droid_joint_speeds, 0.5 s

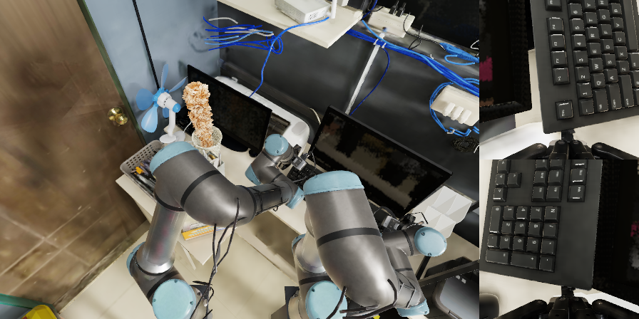R joints 5 -97 147 -161 -65 42, 278 -576 100, 45 -28 -85, 71 -46 53, 0. L joints 43 -62 106 -166 -90 -90, 584 -204 101, 37 -39 -85, -58 61 -53, 0. Camera -97 48 1086, 57 -1 -82, 1 -100 2

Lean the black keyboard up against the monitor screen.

[-0.18, 0.24, 0.18, -0.72, 0.37, 0.05, 1.00, -0.01, 0.14, 0.06, -0.63, 0.02, 0.05, 1.00]
